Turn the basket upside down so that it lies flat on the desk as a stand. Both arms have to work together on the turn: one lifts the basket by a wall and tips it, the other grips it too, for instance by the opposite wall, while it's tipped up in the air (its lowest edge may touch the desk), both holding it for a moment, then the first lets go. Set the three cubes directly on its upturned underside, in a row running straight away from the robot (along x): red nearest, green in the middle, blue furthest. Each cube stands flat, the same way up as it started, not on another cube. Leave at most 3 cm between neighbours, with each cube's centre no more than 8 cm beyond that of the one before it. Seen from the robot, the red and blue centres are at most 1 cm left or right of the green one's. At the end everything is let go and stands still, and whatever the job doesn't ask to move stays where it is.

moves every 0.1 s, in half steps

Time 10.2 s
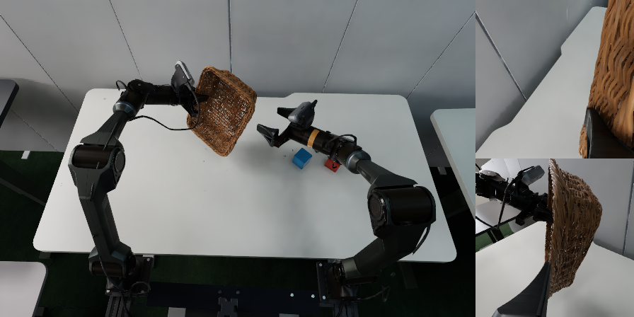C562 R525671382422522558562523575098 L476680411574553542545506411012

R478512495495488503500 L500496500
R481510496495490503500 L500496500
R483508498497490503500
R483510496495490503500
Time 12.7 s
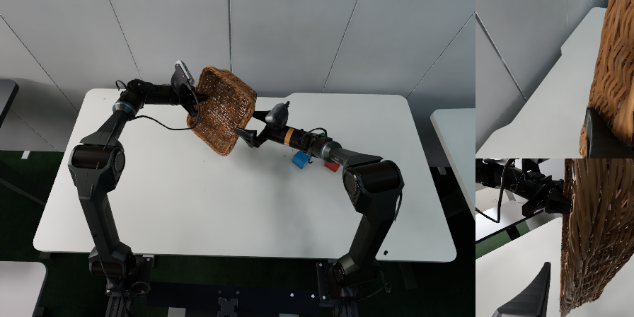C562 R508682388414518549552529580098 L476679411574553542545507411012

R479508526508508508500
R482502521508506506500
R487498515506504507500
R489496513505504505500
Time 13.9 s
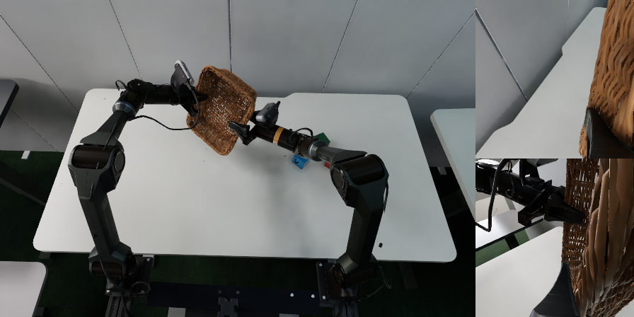C562 R501683392414511550551529581063 L475679411574553542546507411012

R508504508500504498478
R508504508500504498478
R508504506
R505504505
R505504505
R505504505
R505504505
R505504503
R505504503
R505504503
R505502503
R505502503
R505502503
R503502503
hold
L500500498500500500540
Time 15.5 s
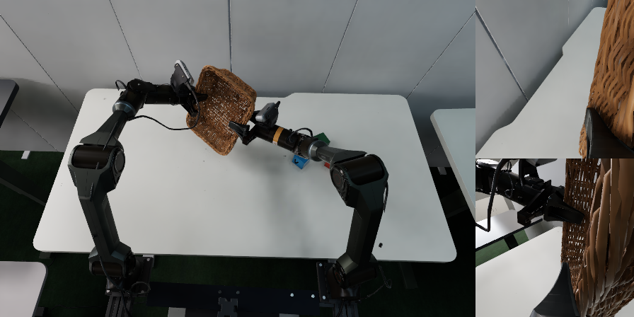C562 R501683392415512551553528580063 L475679411574553542546507411016

L500500498500500500540
R498496499 L498502500500500500529
R484476485504494507490 L496510507500498502509
R477470481506492509490 L496514507
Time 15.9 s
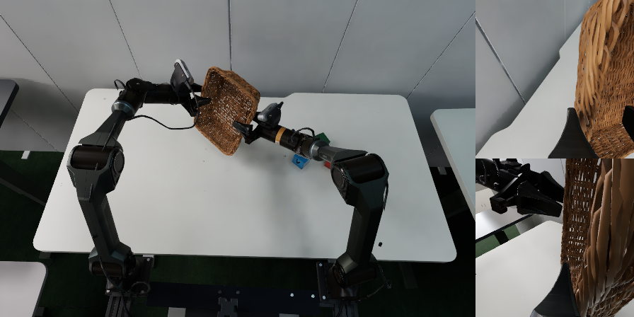C562 R504687394418516554557528577063 L476677410575551541545506411049

R479472482506492509490 L496512507
R485474487506494507490 L496512507
R494482493 L476498495500492502505
R500490498 L459484483498488500505
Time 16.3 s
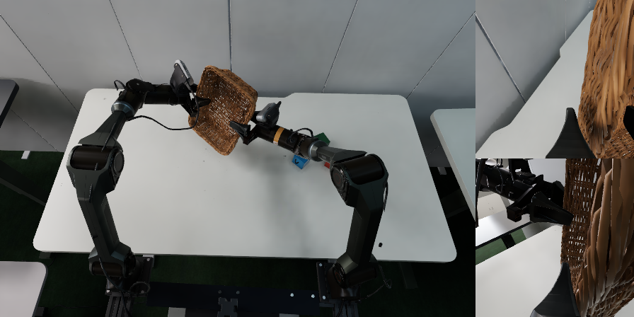C562 R502684393416512552553528580063 L475678410574552542546506411053

L439478469497484503505
L429474464498484507500
R501504498506498492490 L428490458493486512500
R502506493515496486490 L427508454489488515500
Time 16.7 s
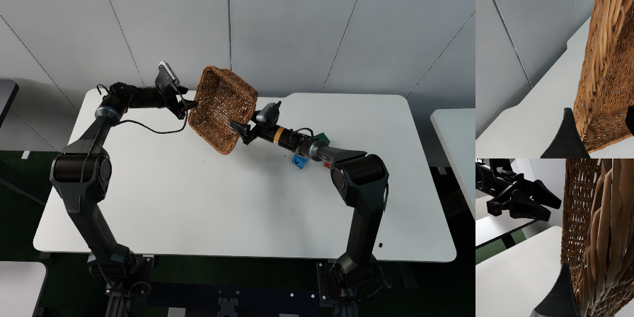C562 R502683392415512552553526580063 L464675404569556547553506415056

R503510489525494477490 L428522450486488518500
R504514485534492471490 L427526446484490518500
R506516482538490468490 L431524443484490518500
R506518482539490466490 L432524440484490518500
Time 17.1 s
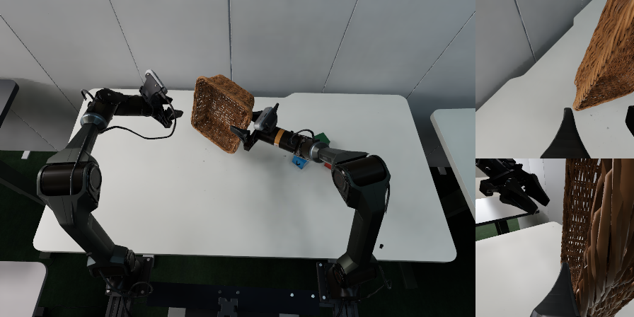C562 R502684390415514550551504586063 L452678397559566547558505419056

R506518482541490465490 L437524437483490516500
R506518482541490465490 L439524435481492517500
R508520482539488466490 L438526433481492517500
R508524482539488466490 L440526430481490517500
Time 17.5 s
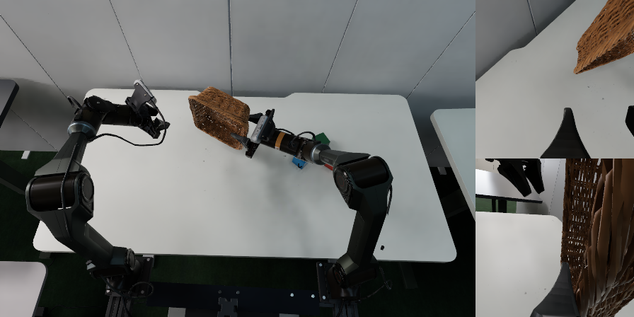C562 R502686386414517548543475587063 L441681387550575544562504422056

R510526481540488468490 L441526428481490515500
R510526483540488468490 L443526427481490515500
R510526481540488468490 L443526427481490515500
R507524480540486470490 L445526427481490517500
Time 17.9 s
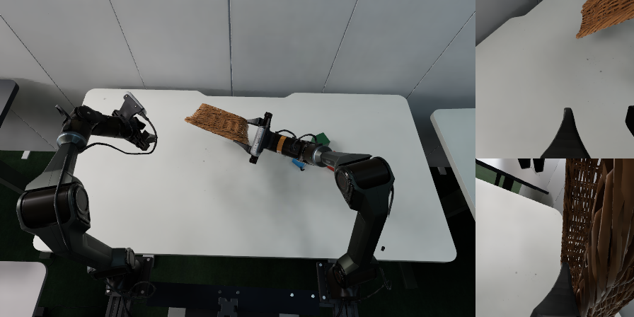C562 R503689383414521546530450581063 L432685377541582539567502426056

R507526480540486470490 L449526426483488516500
R507528480540486470490 L451526425483488514500
R507528478540484472490 L467518448488492509500
R509528477540484472490 L482510469491498506500
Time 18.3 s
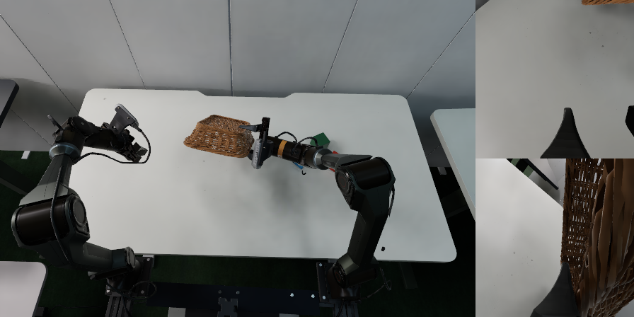C562 R504693380413524544514428568063 L425688367533587536571502430056

R509528477540482472490 L496504484
R506530476539482472490 L499502488
R506530476539482474490 L500502490
R506532476539482474490 L500500492
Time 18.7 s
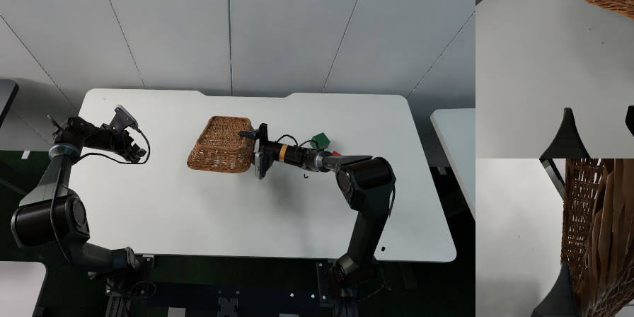C562 R504696376413527541496413549063 L424688367532588535571502429056

R508536473539482474490 L501500494
R508538473537482475490 L501502494
R508542473537480475490
R508544473537480475490
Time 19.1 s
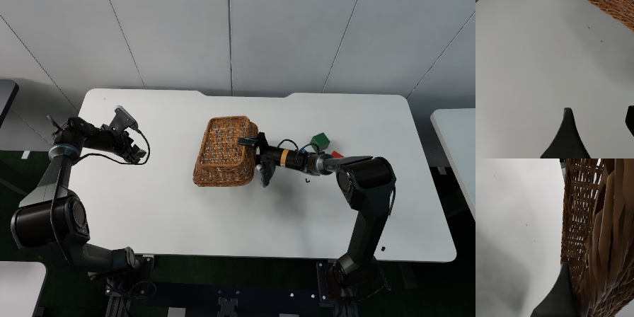C562 R505699372412529539480405525063 L424688366532588534571501429056

R507548471537480475490
R507550471536480477490
R506558476528484481490
R505564480521486485490
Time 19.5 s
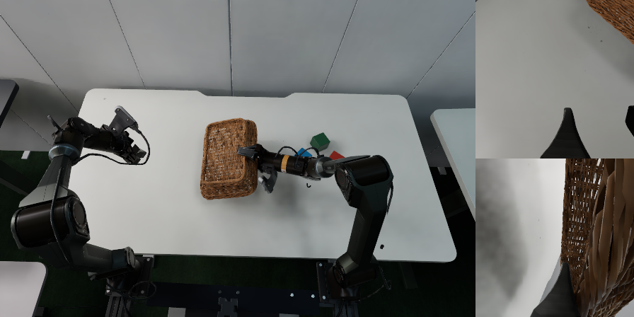C562 R506705368412531536467406501063 L424688366532588534571501429056

R505570486508492490490
R504572493
R505562497
R506550499
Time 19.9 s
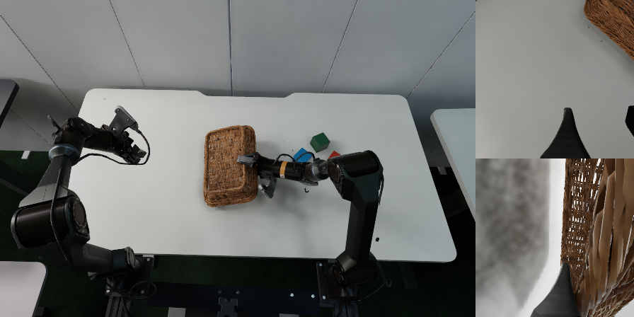C562 R506714367412533534464407497063 L424688366532588534571501429056

R506532499
R504520499
R504518499496502499537
R502520500495502497537
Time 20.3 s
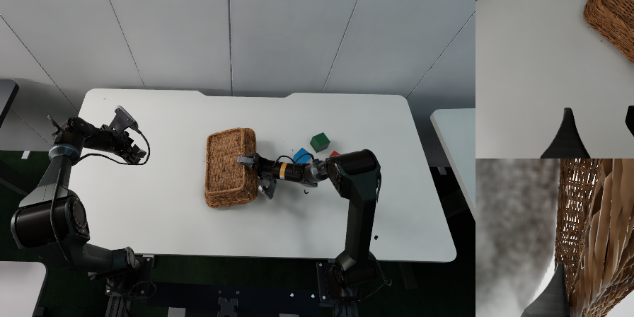C562 R506715367412532535464407496081 L424688366532588534571501429056

R502536500495502489526
R503552497493502481507
R503560497493502471500
R503564497492502465500
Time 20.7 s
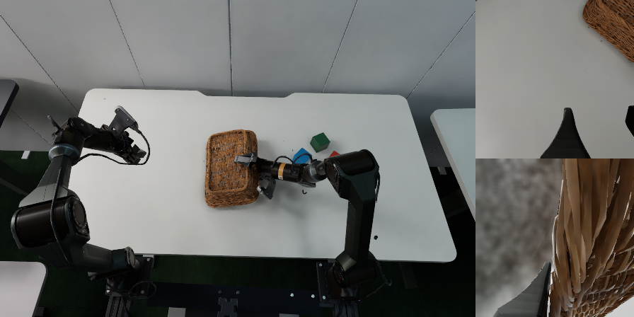C562 R506719367415538535458410496097 L424688366532588534571501429056

R506556499493502463500
R508542500494502460500
R521530501494502466500
R535528500493502471500
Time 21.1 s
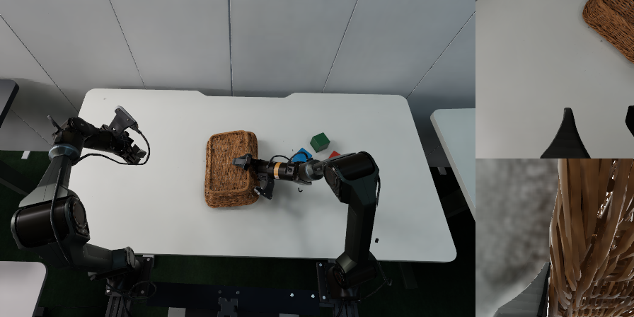C562 R506722368422552536444418497097 L424688366532588534571501429056

R545528497494502477500
R550528496493502481500
R554528495494504485500
R552528494493504489500
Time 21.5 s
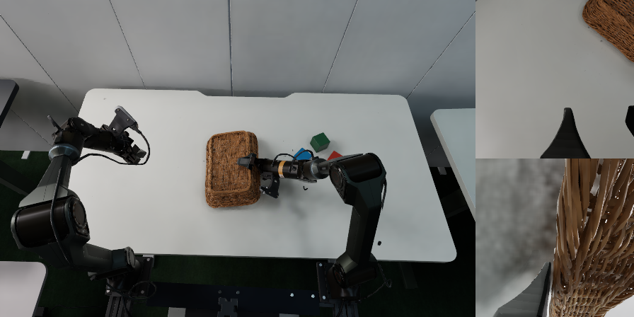C562 R511722368425556536439421496097 L424688366532588534571501429056

R543528492491502490500
R531526492494500491500
R526522490494500493500
R526522490492500494500
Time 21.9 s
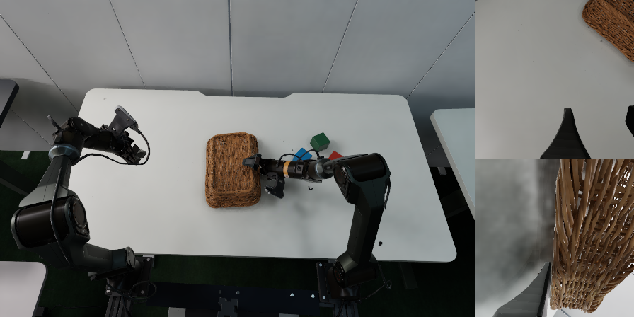C562 R516723369427557536438422497097 L424688366532588534571501429056

R526520490493500496500
R526520490493500496500
R526522488493500496500
R519524487492500494500
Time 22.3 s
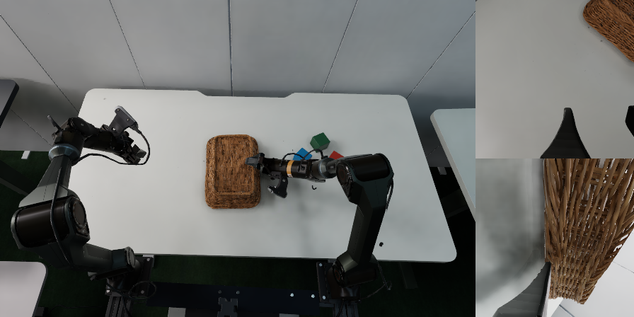C562 R518723369426557537438422496097 L424688366532588534571501429056

R516524488492500494500
R511524487492500494500
R511524487492502494500
R511524487492502494500
